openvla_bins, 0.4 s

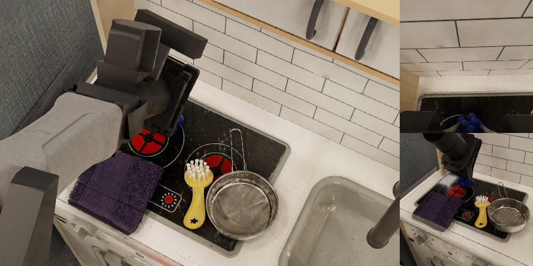R -48 -30 898, 35 -18 92, 86 46 -24, 25. Camera 828, 0 -45 -89

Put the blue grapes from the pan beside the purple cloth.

128 128 127 128 128 128 0
